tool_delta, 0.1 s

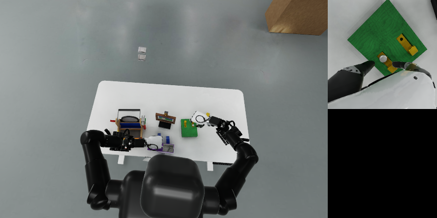R 235 1179 407, -16 98 -9, -75 -6 66, 31, tips -19 116 201, -19 171 220, -32 110 174, -53 115 167, -72 125 156. L -42 1190 251, -4 100 -5, 100 4 0, 25, tips 30 113 189, 33 175 200, 39 126 148, 60 131 142, 82 134 135. Camera 1247, 1 91 41, 100 -1 0

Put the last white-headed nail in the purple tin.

R500503498500500500506t500500500i500499500r500500500 L500497502501500500475i500499500
